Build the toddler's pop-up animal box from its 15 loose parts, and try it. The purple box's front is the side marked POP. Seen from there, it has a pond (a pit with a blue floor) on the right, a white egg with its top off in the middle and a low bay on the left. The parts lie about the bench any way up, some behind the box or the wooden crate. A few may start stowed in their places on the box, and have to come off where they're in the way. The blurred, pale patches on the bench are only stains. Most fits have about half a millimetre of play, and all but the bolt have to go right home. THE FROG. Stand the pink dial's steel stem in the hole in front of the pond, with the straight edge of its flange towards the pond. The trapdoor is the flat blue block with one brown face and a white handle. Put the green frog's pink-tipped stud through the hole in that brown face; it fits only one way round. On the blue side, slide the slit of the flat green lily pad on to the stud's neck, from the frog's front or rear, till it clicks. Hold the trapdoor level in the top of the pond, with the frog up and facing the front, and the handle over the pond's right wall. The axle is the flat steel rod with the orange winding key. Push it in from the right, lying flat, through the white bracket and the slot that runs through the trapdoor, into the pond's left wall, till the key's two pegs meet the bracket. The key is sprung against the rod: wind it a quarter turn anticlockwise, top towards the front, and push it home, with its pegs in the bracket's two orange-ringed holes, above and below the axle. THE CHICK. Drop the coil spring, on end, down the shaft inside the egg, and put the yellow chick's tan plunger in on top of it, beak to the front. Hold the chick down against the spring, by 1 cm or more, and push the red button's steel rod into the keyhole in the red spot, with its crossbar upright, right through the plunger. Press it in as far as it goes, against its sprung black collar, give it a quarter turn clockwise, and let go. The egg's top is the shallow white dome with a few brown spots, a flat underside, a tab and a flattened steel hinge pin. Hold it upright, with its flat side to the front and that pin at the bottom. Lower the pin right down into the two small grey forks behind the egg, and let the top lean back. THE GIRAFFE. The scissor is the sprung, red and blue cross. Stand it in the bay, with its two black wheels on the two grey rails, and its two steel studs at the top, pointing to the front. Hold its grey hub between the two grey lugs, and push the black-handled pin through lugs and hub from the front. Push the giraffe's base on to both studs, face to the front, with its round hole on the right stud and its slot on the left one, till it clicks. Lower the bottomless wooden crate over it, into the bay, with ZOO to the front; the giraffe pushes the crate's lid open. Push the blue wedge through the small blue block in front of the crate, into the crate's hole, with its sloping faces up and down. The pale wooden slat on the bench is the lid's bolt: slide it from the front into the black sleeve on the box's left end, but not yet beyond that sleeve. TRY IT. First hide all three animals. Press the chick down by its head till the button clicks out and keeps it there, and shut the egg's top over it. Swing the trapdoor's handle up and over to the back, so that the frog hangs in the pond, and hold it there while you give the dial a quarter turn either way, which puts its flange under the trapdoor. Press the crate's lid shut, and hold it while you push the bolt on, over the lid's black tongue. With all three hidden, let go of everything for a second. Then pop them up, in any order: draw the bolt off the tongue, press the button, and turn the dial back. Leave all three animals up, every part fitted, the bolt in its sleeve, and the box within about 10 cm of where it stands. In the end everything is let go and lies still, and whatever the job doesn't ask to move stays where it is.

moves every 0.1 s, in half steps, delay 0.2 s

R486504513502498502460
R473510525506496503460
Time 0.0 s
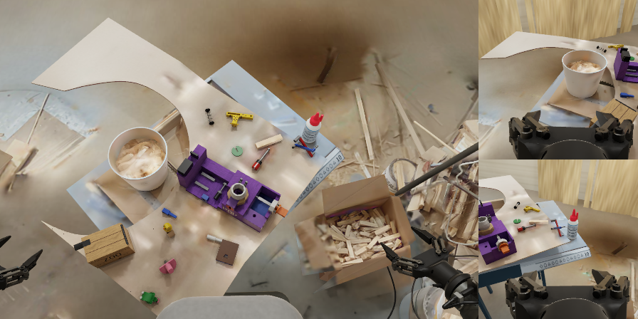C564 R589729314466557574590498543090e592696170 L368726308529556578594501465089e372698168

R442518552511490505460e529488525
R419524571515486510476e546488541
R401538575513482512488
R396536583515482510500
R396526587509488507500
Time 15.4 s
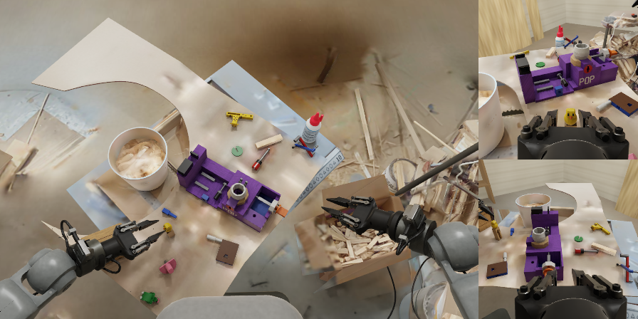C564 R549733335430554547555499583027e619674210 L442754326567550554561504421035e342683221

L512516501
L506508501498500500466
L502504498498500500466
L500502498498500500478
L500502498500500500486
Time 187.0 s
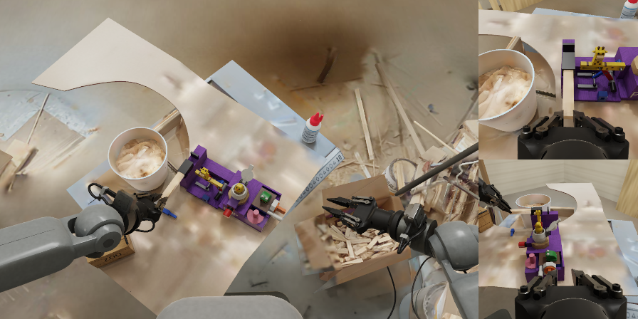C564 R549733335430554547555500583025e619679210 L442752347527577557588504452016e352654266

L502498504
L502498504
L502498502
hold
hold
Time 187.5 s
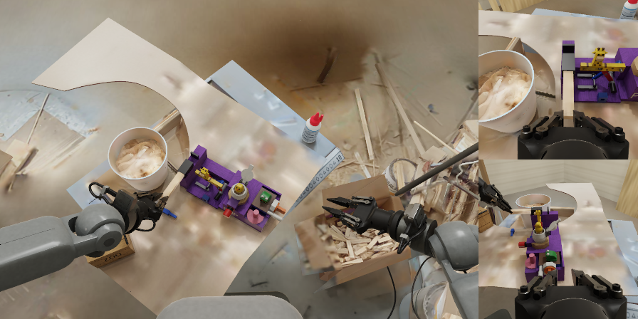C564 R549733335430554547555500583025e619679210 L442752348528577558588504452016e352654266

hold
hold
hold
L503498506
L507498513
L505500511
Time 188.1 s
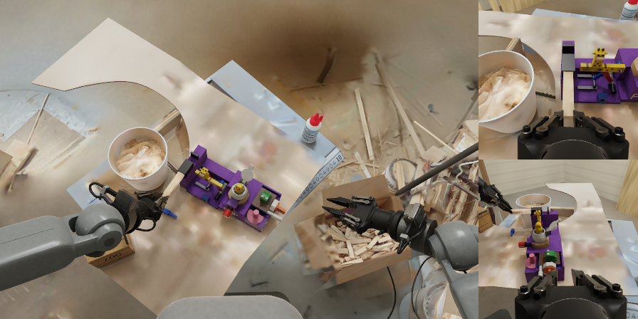C564 R549733335430554547555500583025e619679210 L443752348528577558588504452016e352653267

L503500510
L505500511
L505500511
L503500510502498498490
L503498512504496496490
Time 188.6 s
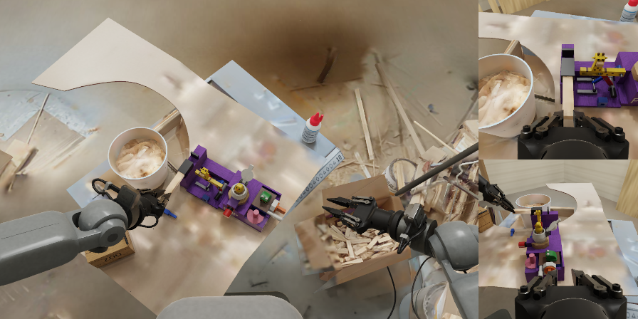C564 R549733335430554547555500583025e619679210 L444752350528577558588504452016e354652269

L505496513506496497490
L503496512506498499490
L503496512504502500490
L504496515
L504496515
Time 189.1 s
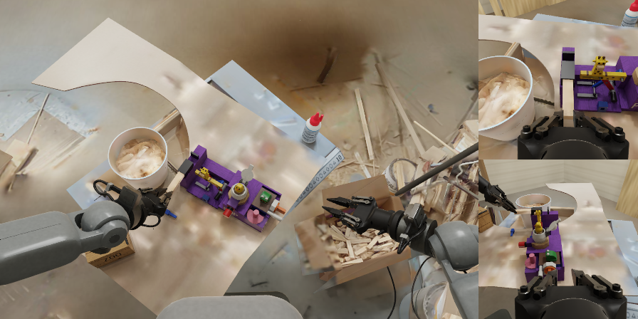C564 R549733335430554547555500583025e619679210 L445752352529575560588503453016e354653270

L503494512504500496490
L504492515507500495490
L504492515504500496490
L506492517
L504492515504502500490
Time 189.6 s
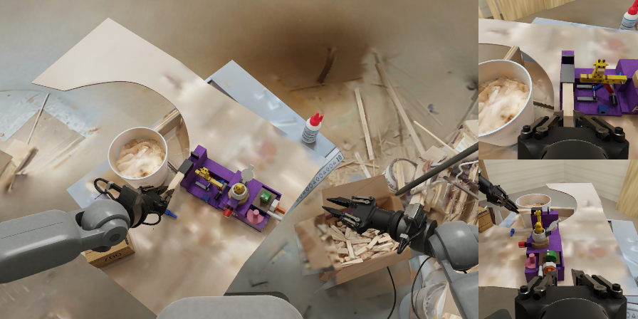C564 R549733335430554547555500583025e619679210 L446752353530574561588503453016e355653271

L505492513
L503492510
L503492508
L503492508
L503492506
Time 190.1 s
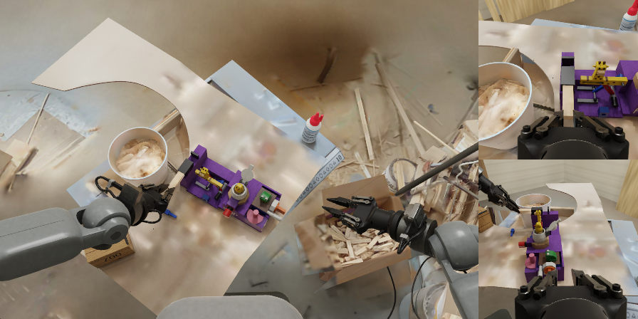C564 R549733335430554547555500583025e619679210 L446752355530573561588504452016e355653272

L503492506
L501494506
L501494506
L502494504
L502494504
L502494504500500500514
L502494504500500500512
L502498502500500500509
L496520483
L496518485
L497510490
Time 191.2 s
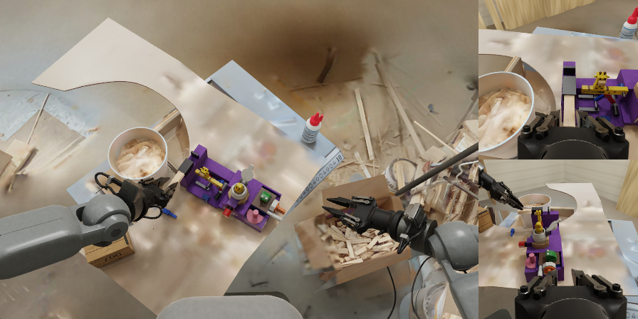C564 R549733335430554547555500583025e619679210 L447749357531571563588504452027e355653272

L499506494
L497498492
L495492489
L490476483
L483464474502502498500
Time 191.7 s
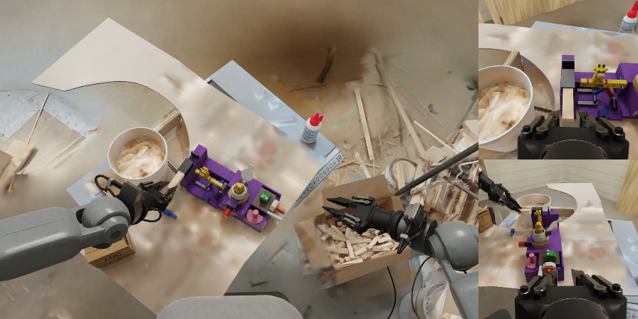C564 R549733335430554547555500583025e619679210 L447751355530573561588504452027e355653272

L467462454504510496500
L455466436506514497500
L441478421509518495540
L436486412511522493540
L433494414507522493540
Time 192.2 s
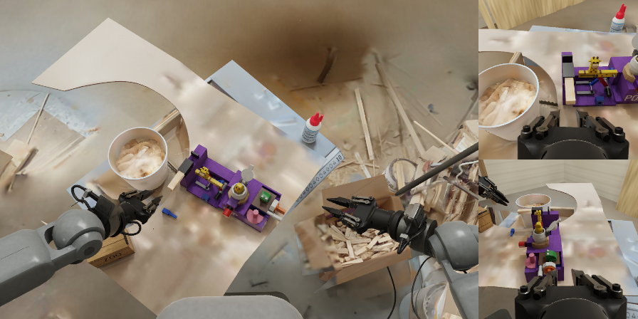C564 R549733335430554547555500583025e619679210 L437743343536571561583505445033e345663246

L421494418504522496532
L405514429493528511520
L400528442484534518509e506472464
L399534464479536526500e485448522
L400546473474536531500
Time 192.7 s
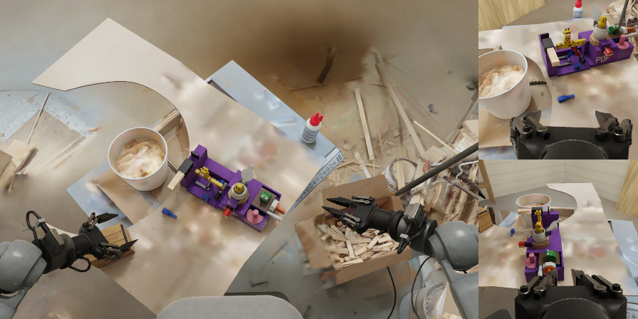C564 R549733335430554547555500583025e619679210 L422744322550570551567505426088e347695205

L429532486481526524500
L453520493486516515500
L478510496493508505500
L490502503
hold
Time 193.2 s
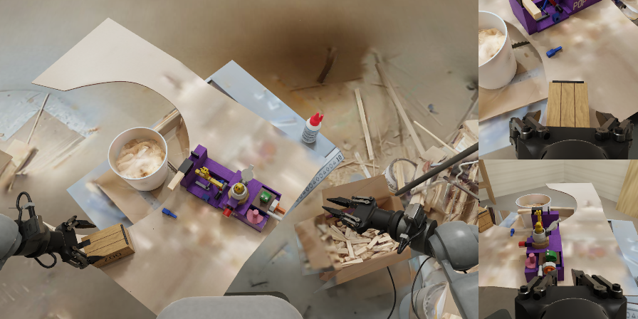C564 R549733335430554547555500583025e619679210 L402753315545587523542502409089e343685214

hold
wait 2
L504512500
L508524503
L514538502
L516542502498502502500
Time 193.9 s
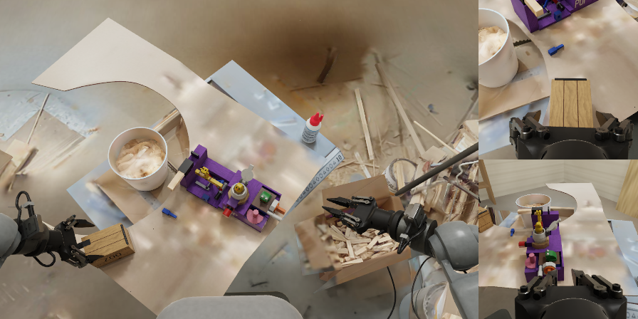C564 R549733335430554547555500583025e619679210 L402754315544587523542502409089e343685215

L512532499
L508518501
L504508502500500500460
L502502500500500500460
L502500500500500500460
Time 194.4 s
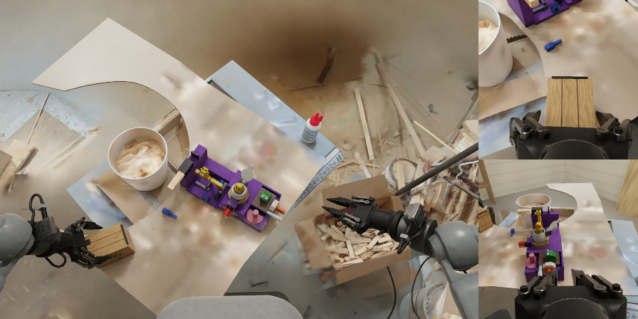C564 R549733335430554547555500583025e619679210 L404761316544587522542502409084e342684218

L502500500500500500460
L500500500500500500460
L500500500500500500460
hold
hold
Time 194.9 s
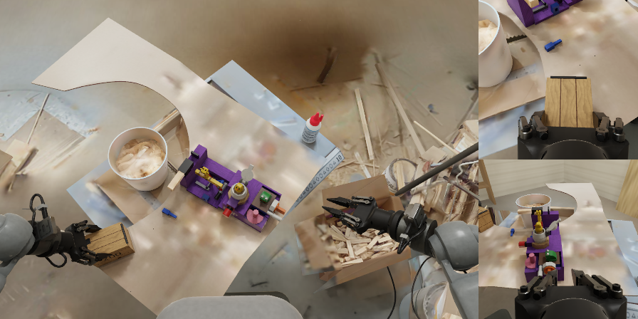C564 R549733335430554547555500583025e619679210 L405761316544587522542502409071e342684219

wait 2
L500488500
L500476500
L513450512502504500490
L526432521502510500490
L552422540504520500490
L569424552502526500490
L580428561502532502490
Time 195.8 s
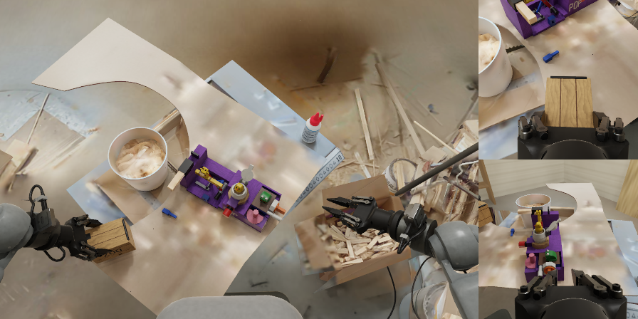C564 R549733335430554547555500583025e619679210 L409751318545587519537501407071e342682225

L583434566502534502490
L591444569502536500490
L591452571502536500490
L593456571500536502490
L592458573500536502490
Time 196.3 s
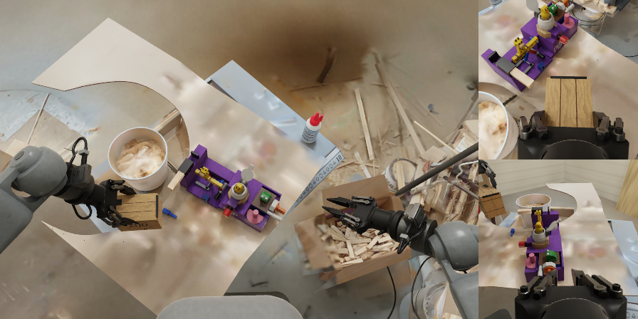C564 R549733335430554547555500583025e619679210 L432735333548588504506502400071e346670258

L594462575500536500490e591440623
L594464575500534500490e602442614
L590474577502534502490
L594484579502536500490
L581504568500530500490
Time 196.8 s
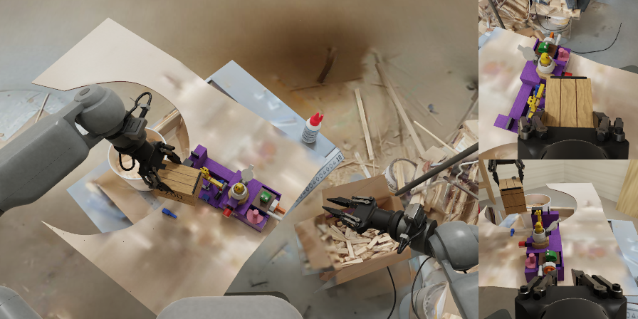C564 R549733335430554547555500583025e619679210 L458726349545588487471501404071e368657291

L566514558500522500490e608488563
L534530538500512500490e571488534
L509542523500504502490
L497544512
L500548502
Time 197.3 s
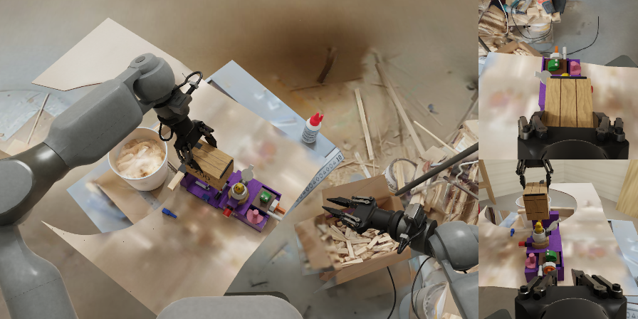C564 R549733335430554547555500583025e619679210 L475730362542588477450501413071e392655308

L498534502e508496503
L498524500e510486501
L498508502
hold
L500496502
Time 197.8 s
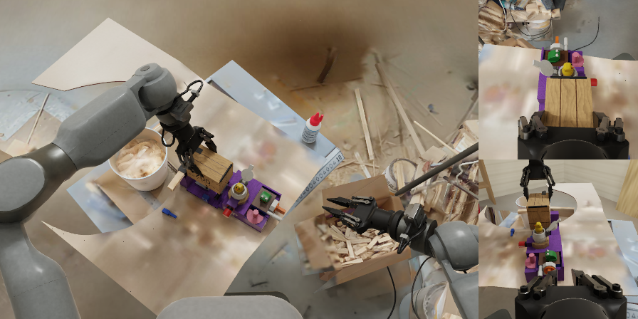C564 R549733335430554547555500583025e619679210 L474739362542588477450501413071e394656309

L502496502
L502496500
hold
hold
hold
hold
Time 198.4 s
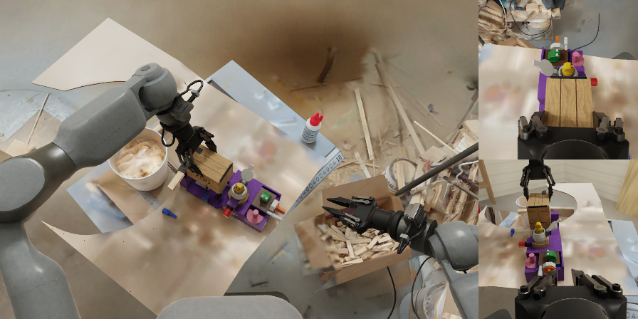C564 R549733335430554547555500583025e619679210 L474739362541588477450501413071e394656309

L500508500
L500516500
L498518498
L496520500
L494520501e510492501
L492522503e512492503
L491520505
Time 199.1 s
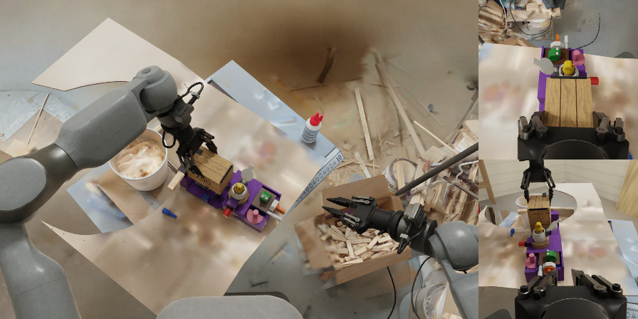C564 R549733335430554547555500583025e619679210 L475741363542588477450501413071e394657309

L498518504
L498522502
L496524500498500502490
L496524500e513500506
L496524498e513498506
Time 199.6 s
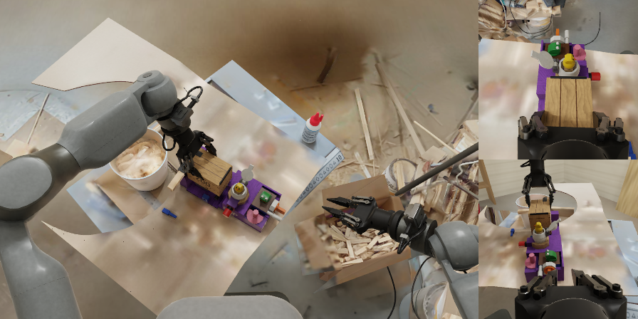C564 R549733335430554547555500583025e619679210 L474746363542588477450501413071e396656310

L494522497498500502490
L496516498
L496522498
L496526498
L498526500
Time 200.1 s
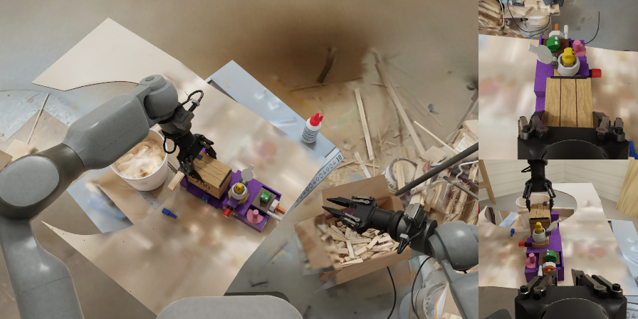C564 R549733335430554547555500583025e619679210 L474750363541588476450500413071e397657311

L498524500
L498518500
L496514498
L498510498e508494501
L500508502e512494503
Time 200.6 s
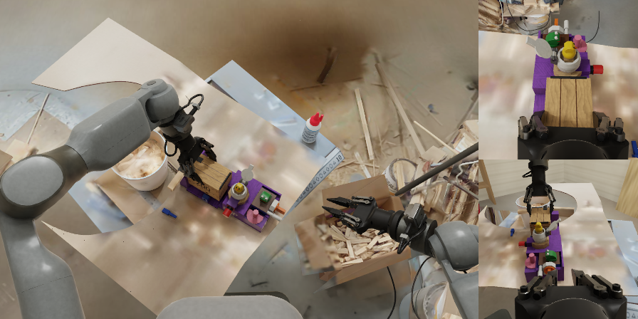C564 R549733335430554547555500583025e619679210 L474754363541588476450500413071e398659311

L501504506
L501502506
L498504502
L496510500502500500490
L496514498
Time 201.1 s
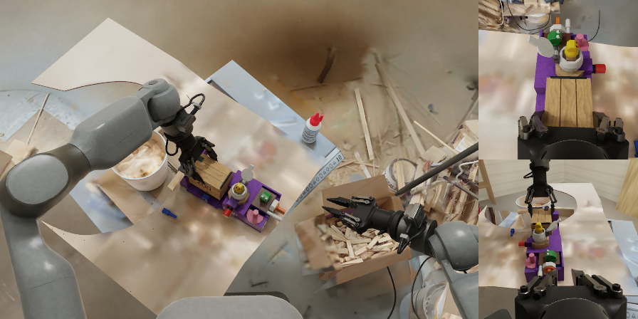C564 R549733335430554547555500583025e619679210 L474755364541588476450500413071e400658312

L494516495
L494512497
L494516495
L494520495
L494524495
